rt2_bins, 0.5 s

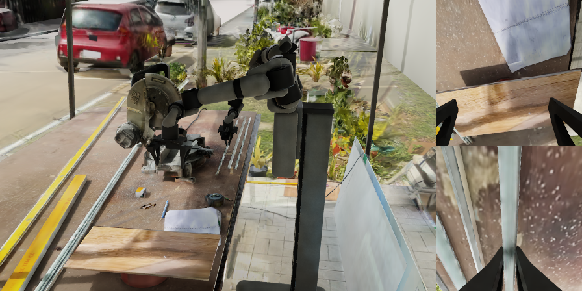R 278 -479 32, 2 -14 -99, 100 -1 2, 11. L 370 423 276, 2 9 -100, -99 15 -1, 89. Camera 12 1789 853, 13 -93 -34, -99 -14 0

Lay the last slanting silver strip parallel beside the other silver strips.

0 127 75 129 129 128 129 255 128 128 128 128 128 128 1
